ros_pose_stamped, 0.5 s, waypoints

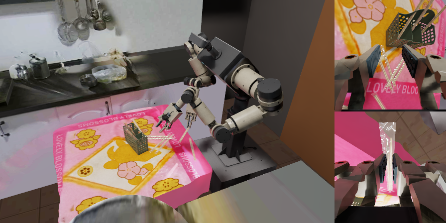R 210 -48 19, 31 31 -90, -71 71 0, 10. L 488 116 195, 52 -21 -83, 23 -90 37, 35. Camera 851 1239 1125, -29 -77 -56, -94 35 0
right_pose: {position: {x: 0.2096, y: -0.0477, z: 0.0189}, orientation: {x: -0.374, y: 0.899, z: 0.088, w: 0.211}}
right_gripper: {position: 0.0098}
left_pose: {position: {x: 0.4878, y: 0.1163, z: 0.1950}, orientation: {x: 0.941, y: 0.164, z: 0.251, w: 0.154}}
left_gripper: {position: 0.0354}

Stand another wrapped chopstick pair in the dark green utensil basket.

right_pose: {position: {x: 0.2083, y: -0.0484, z: 0.0096}, orientation: {x: -0.372, y: 0.899, z: 0.091, w: 0.211}}
right_gripper: {position: 0.0248}
left_pose: {position: {x: 0.3972, y: 0.1972, z: 0.1477}, orientation: {x: 0.908, y: 0.380, z: 0.002, w: 0.178}}
left_gripper: {position: 0.0360}
